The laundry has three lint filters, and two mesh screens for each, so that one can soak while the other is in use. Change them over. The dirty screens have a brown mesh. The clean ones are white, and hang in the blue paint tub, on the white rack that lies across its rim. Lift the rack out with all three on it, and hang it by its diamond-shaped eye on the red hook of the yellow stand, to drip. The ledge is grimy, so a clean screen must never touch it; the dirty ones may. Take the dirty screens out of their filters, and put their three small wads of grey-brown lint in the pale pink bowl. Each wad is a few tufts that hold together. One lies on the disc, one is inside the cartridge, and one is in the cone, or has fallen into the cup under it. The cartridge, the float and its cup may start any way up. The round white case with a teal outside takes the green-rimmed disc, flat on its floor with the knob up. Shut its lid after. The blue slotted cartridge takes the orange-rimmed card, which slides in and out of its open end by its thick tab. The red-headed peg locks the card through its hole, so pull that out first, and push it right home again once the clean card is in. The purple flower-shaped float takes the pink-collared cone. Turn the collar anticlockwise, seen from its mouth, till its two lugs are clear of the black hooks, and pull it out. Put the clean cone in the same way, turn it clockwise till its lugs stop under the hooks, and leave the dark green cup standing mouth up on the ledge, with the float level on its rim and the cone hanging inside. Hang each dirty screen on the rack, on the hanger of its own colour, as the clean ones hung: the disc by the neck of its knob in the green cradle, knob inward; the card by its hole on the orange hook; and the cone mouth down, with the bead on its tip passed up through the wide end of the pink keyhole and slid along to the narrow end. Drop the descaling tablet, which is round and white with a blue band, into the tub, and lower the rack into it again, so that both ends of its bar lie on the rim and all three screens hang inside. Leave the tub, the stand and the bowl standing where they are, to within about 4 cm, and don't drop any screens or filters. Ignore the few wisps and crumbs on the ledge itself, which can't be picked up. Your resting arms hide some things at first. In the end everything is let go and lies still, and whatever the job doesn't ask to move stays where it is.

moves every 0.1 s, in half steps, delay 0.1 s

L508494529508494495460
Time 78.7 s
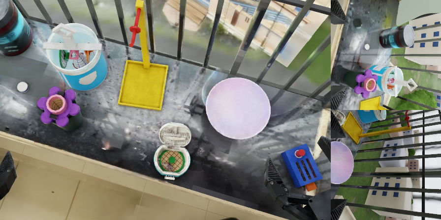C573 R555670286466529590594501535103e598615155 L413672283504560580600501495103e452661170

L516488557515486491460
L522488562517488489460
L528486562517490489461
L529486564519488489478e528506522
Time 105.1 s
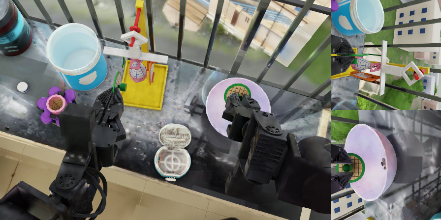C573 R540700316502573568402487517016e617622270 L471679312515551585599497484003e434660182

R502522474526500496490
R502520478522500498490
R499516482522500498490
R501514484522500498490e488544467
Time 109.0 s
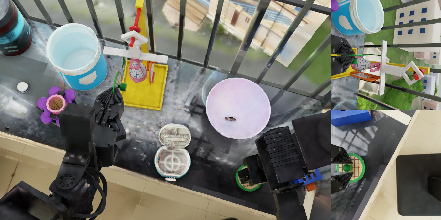C573 R547716274500600501402500479016e623615268 L471679312515551585599497484003e434660182

R500516496
R500514494
R500508496
R500506496
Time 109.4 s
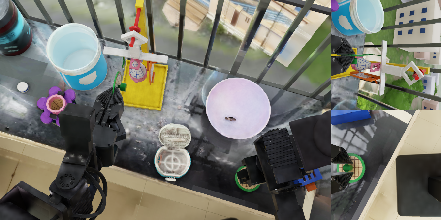C573 R547718274500600501402500478016e622616268 L471679312515551585599497484003e434660182

R500506496
R500506496
R500506496
R500506496
R500506496
R500506496
R500506496498500500515
R500506496498500500515
R500506494498500500512
R500502494500500500505
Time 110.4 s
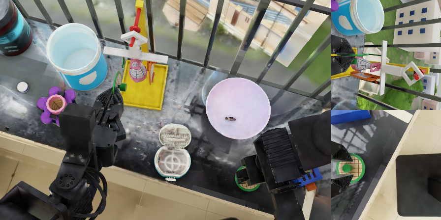C573 R547718274500600500402500479026e622616268 L471679312515551585599497484003e434660182

hold
hold
hold
R500476500 L500510472503506486498
R500452502 L498518446504514472498
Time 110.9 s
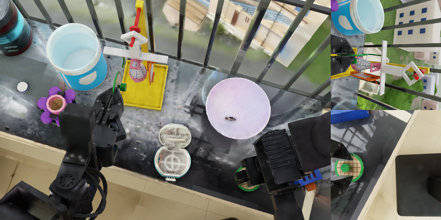C573 R547718273500600500402500479029e622616268 L472678312518549585598495483003e434659179

R493434512504498502500 L489540425498516470498
R489432513506498504500 L489544425498516470498
R465442516509494511500 L498542440498512474498
R444452520513490517500 L503540454498510478498
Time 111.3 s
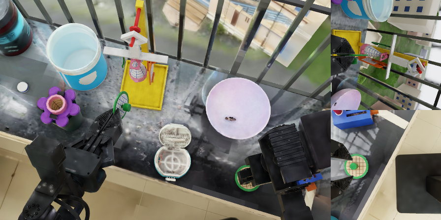C573 R546707273498600501403499477029e625612268 L473681300538540584592474470003e429652164

R436460519515488519500 L510528469500510478498
R434462519515488519500 L510526473500508478498e515496481
R430464519517488519500 L514526475500508478498e519502485
R430466519517488519500e487516507 L516524477500508478498
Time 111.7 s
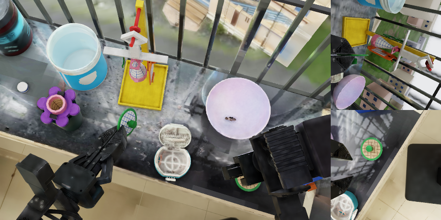C573 R534699276485598510406489469029e624612269 L476686293551532580584460463003e430649158

R431466515515486519500e488518505 L520522479500508478498
R431466513513486521500 L524522480500508476498
R433466513515488519500 L526522480500508476498
R435468513515488519500 L526522480500508478498
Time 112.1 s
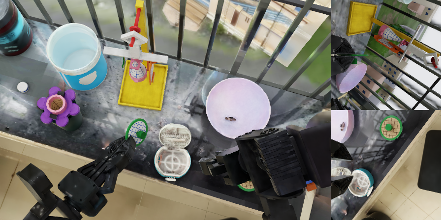C573 R520693280471594518411481459029e621614271 L481689289561522577573447457003e433650157

R431466511515488521500 L527518482500508478498
R439468514513488517500 L525516484500506478498
R459480507507492511500 L515512493499504486498
R467482512507494509500 L504506500
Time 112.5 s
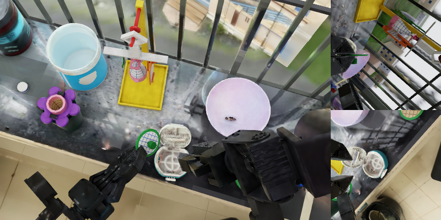C573 R509687282458588523417474450029e618615273 L486693285567513573562437454003e436651158

R467482514509494511500 L500498504
R467482512509494511500
R473486508506496506500
R477488506504498506500
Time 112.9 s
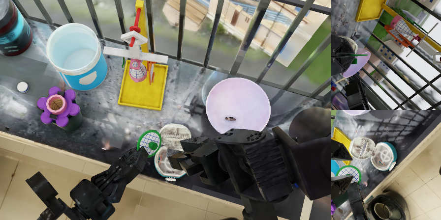C573 R503685283452584526421472445029e616616274 L486693285568512573561436454003e436652158

R481488509506498506500e496510498
R485490509504498504500
R486494503502498504500
R488494505
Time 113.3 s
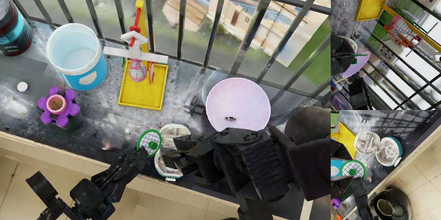C573 R499683284449582527423470443029e615617274 L486693285568512573561436453003e436652158

R488494505504498504500
R488494505
R494496504
R498498504
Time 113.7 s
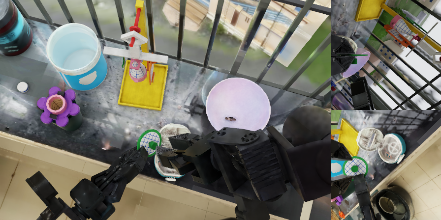C573 R497682284447580527425470442029e615618274 L486693285568512573561436453003e436652158

R500498504
R500498504
R500498504
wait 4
R490514505
R481524509
R480528503
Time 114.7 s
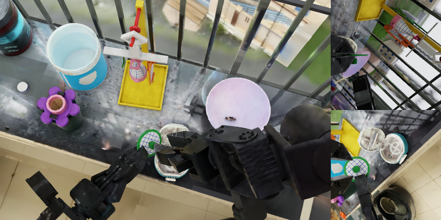C573 R496683286447580528424470442029e613618275 L486693285568512573561436453003e436652158

R484524501500498498500
R488518499
R490514497
R492514497
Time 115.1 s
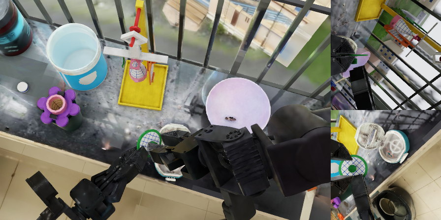C573 R493687287447580528424471442029e610621276 L486693285568512573561436453003e436652158

R492514499
R492514499
R490514499
R492510497
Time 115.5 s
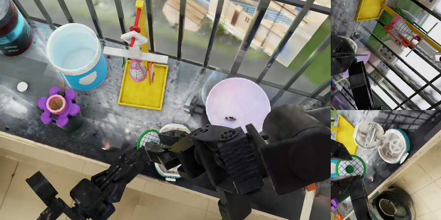C573 R492689288448580528424471442029e608622277 L486693285568512573561436453003e436652158

R496506496
R498502496
R498502496
R498502496
R498502496
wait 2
R500500498500500500472
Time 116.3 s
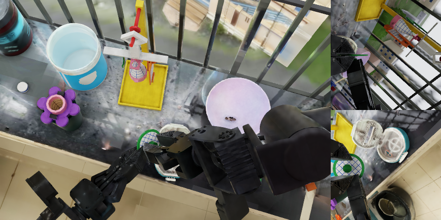C573 R491690287447580528424471442029e608623277 L486693285568512573561436453003e436652158

R500500500500500500472
R500500500500500500480
R500500500500500500486
R500500500500500500486
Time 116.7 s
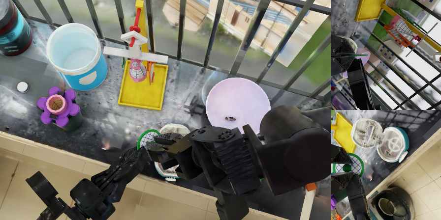C573 R491690287447580528424471442016e608623277 L487693285568512573561436453003e436652158

R502500500500500500486
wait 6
L498500500500500500521
L498500500500500500521
L498500500500500500517
L500502500500500500507
hold
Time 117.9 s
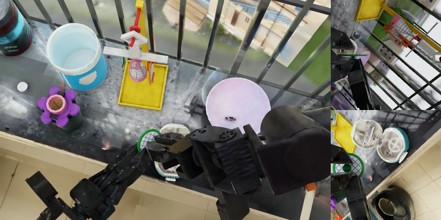C573 R491690287447580528424471442015e608623277 L486693285568512573561436453021e436652158

hold
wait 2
L479498478
L457494459
L461500461
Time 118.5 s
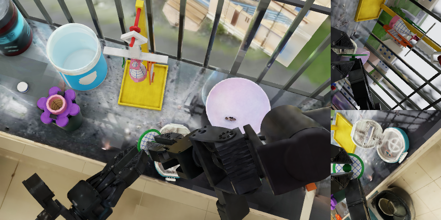C573 R491690287447580528424471442016e608623277 L484692283568511573561436453022e435651157

L453510483495498510500
L440514498495496514500
L425514507495496518500
L456512503495498510500
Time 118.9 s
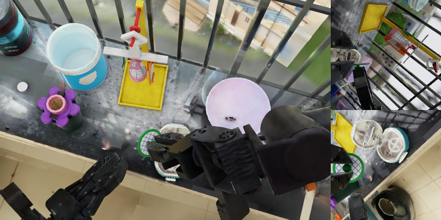C573 R491690287447580528424471442016e608623277 L473694280566517574566439456022e431647154

R506502504492504499490 L454512505495498512500e490494501
R513502509484510497490 L441518508493496514500
R517500521482514497490 L425514515495496518500
R511498521490510499490 L449510510497498512500
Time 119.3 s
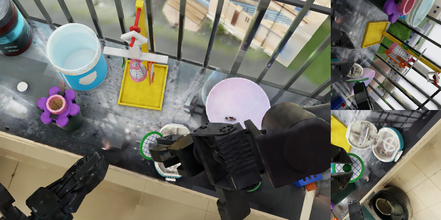C573 R493691287449583523422467447016e608622277 L462697281562526574572443459022e427645155

R513498519490510499490 L449510510495498512500
R515500515484512499490 L439516512493496516500
R518500523484516499490 L424516519493496520500
R513498521490510499490 L451512512495498512500
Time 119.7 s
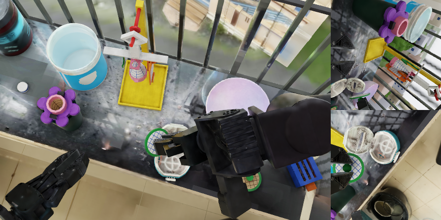C573 R496691289452586518418463457016e609621277 L451700283558535574578449463022e422644157

R511498519488510499490 L451510516495498514500
R513498517484512499490 L442516520491496517500
R516498523484514501490 L428514527491496519500e478500528
R511498519490510501490 L452508521495498512500e488504521
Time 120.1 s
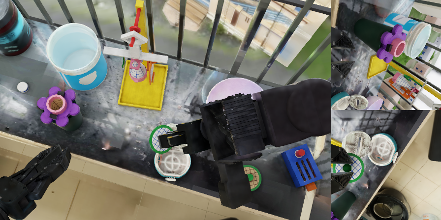C573 R498692291454588512415459467016e610620277 L440703286552545573583456467022e418642161

R511500519490510499490 L454506527495498514500
R511498517484512499490 L446512532493496518500
R514498523482514501490 L435510541492496522500
R511498519490508501490 L460506527495498514500
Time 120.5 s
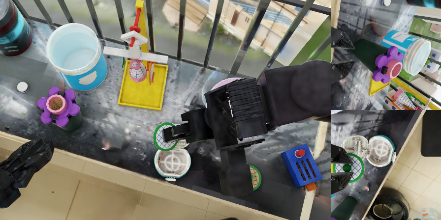C573 R500692292455589505413457478016e611619277 L429706292545554571589463471022e414643166

R509500517488508499490 L463504535495496516500
R507498515482510499490 L455512543491494519500
R508498523482514499490 L448506556490494521500
R507498519490510499490e498506498 L465500542495496514500
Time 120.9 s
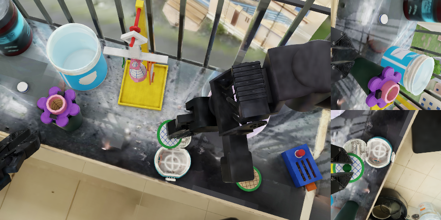C573 R502692294455589497411455489016e610618277 L420709298535563569593473477022e410643174

R505500514490508499490e496508498 L473496546497496516500
R503502508482510501490 L466506554493494520500
R505502512480510499490 L465498566494494522500e501516568
R505502514488508499490 L474494550497496514500e504514550
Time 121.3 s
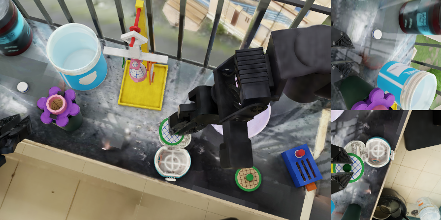C573 R503693296455589490411455499016e610619277 L413711307524571566597484482022e408644184

R501498514492506499490 L487494545499496510500
R501498510490506499490 L483500539497496512500
R501498510490506499490 L487498537497496510500
R501498510492504499490 L488496531497498508500
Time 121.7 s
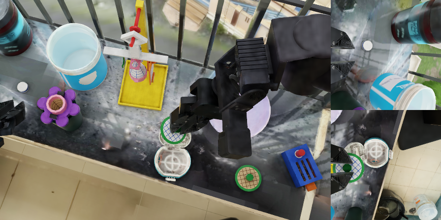C573 R504693297456588485410456507016e608620278 L409711315516574565599493485022e409646193

R499498510494504500490 L492498524500498506500
R499498510 L493498520500498506500
R501498508498502500490 L495502514
R502496506496502500490 L495500514498498504500
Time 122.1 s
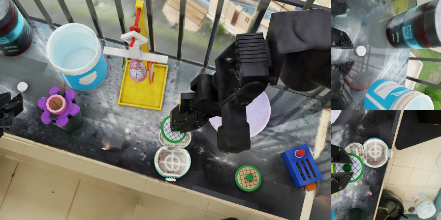C573 R504693298456588482410457510016e607620279 L407710320511575565599497486022e409646198

R499496508 L495500512
R499498508498504500490 L497500514500498504500
R500498506496504500490 L495502512
R500498504 L502502506
